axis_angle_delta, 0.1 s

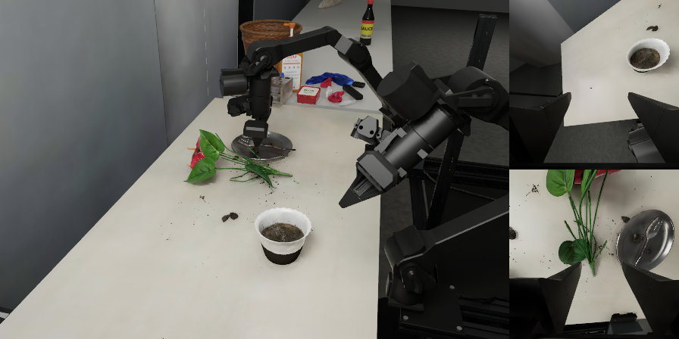R 399 -104 133, 7 -14 -99, 13 -98 15, 61. L 126 346 268, 62 25 -75, -19 -88 -44, 86. Camera 135 946 669, 22 -83 -51, -97 -25 0

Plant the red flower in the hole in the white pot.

right position: 0.1 0.5 0.0; rotation: -0.10 0.36 0.93 0.4; gripper: 6.2
left position: 0.0 0.0 0.0
